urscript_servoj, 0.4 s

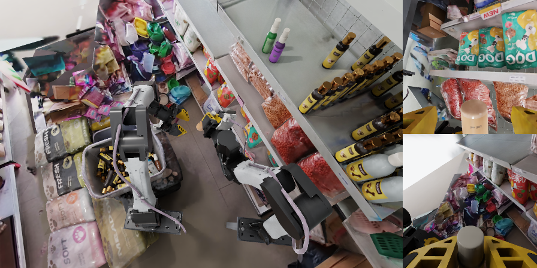R joints 38 99 35 53 17 30, 389 30 -155, 92 35 -17, 24 -86 -45, 19. L joints 9 132 98 -79 51 -71, 377 135 -240, -14 -80 -59, 99 -6 -14, 59. Camera 17 46 524, 39 2 -92, 9 -100 2
servoj([0.6561, 1.7272, 0.6168, 0.9326, 0.2913, 0.5228]) # right
rq_move(202) # right
servoj([0.1491, 2.3100, 1.7042, -1.3792, 0.8895, -1.2316]) # left
rq_move(94) # left

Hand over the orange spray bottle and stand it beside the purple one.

servoj([0.6043, 1.5171, 0.7019, 0.6628, 0.3358, 0.4477]) # right
rq_move(255) # right
servoj([0.2415, 2.2721, 1.5474, -1.2388, 0.7055, -1.1489]) # left
rq_move(120) # left
